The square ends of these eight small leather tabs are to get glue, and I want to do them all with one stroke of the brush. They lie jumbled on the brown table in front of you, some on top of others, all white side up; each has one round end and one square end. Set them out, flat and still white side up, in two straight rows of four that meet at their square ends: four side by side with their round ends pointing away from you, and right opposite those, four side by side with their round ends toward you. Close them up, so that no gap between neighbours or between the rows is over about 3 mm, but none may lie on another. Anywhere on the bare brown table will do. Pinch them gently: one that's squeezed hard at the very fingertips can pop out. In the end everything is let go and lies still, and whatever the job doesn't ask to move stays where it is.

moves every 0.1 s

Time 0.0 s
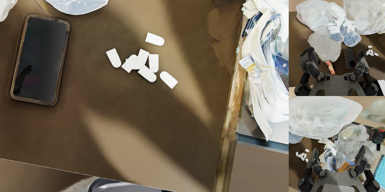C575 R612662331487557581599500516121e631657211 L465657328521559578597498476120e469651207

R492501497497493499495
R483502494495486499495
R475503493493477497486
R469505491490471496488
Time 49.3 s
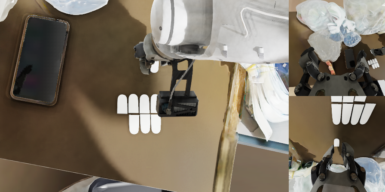C575 R543714310500600501400500494024e593596283 L465657328521559578597498476120e469651207

R503502503
hold
hold
R501506500500503500500
R502511499500506500500
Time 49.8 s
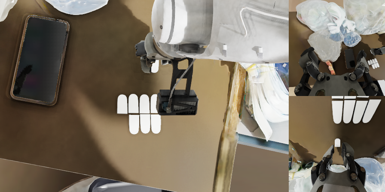C575 R544715311500600501400500497024e593597283 L465657328521559578597498476120e469651207

R501510499500505500500
R500506499
R499502500500500500489
R499501500500500500489
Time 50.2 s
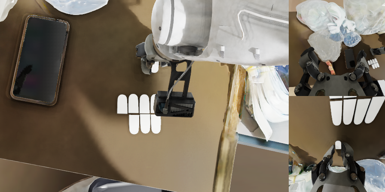C575 R544717311500600501400500500018e593600283 L465657328521559578597498476120e469651207

R500501500500500500493
hold
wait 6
R500496499
R500492499
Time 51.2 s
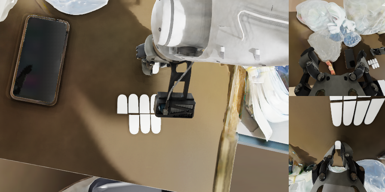C575 R544717310500600500400500500016e593599283 L465657328521559578597498476120e469651207

R495488492
R490487484
R483490469
R480493462500499500500
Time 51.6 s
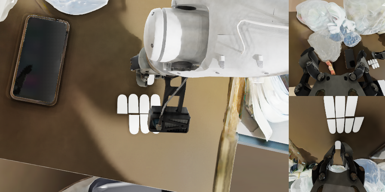C575 R540713301500600501400500500016e593596283 L465657328521559578597498476120e469651207

R478496457
R477498457
R479502458499498501500
R481505461
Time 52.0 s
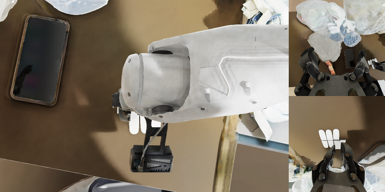C575 R532713285500600502400500499016e591599282 L465657328521559578597498476120e469651207

R486507470
R489508477
R495506489
R498504496
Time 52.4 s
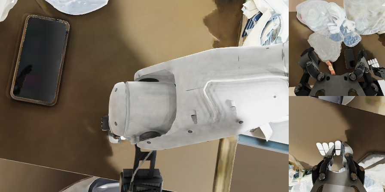C575 R529716277500600501400500498016e588602280 L465657328521559578597498476120e469651207

Re495497499
Re495496499
R500499502
R500499502
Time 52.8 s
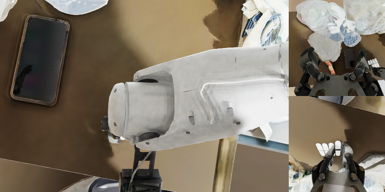C575 R529716277500600501400500498016e587602280 L465657328521559578597498476120e469651207

hold
hold
R501500505500499500500
R501501510500497500500
R501501509
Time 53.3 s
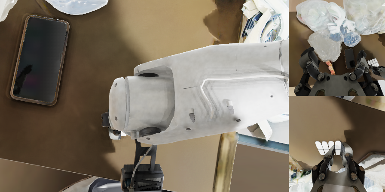C575 R529717280500600501400500496016e587601280 L465657328521559578597498476120e469651207

R501501504
hold
hold
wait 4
R500500500500500500509
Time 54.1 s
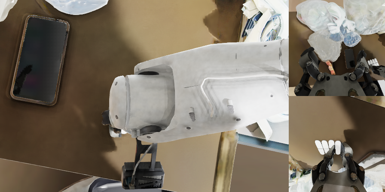C575 R529717280500600501400500496017e586601280 L465657328521559578597498476120e469651207

R500500500500500500509
R500499500500500500506
R500498500
R500495500
